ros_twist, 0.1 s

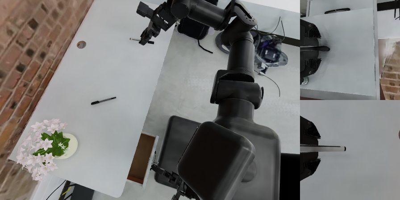R 456 -547 62, 56 5 -83, 8 -100 0, 14. L 176 139 -182, 97 -16 -17, 17 -3 99, 9. Camera 237 10 778, 8 -28 -96, -96 -29 0

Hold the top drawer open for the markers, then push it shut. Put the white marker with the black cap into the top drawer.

right_twist: {linear: {x: 0.000, y: 0.000, z: 0.000}, angular: {x: 0.00, y: 0.00, z: 0.00}}
right_gripper: {position: 0.000}
left_twist: {linear: {x: -0.038, y: -0.002, z: 0.000}, angular: {x: 0.00, y: 0.00, z: 0.00}}
left_gripper: {position: 0.000}
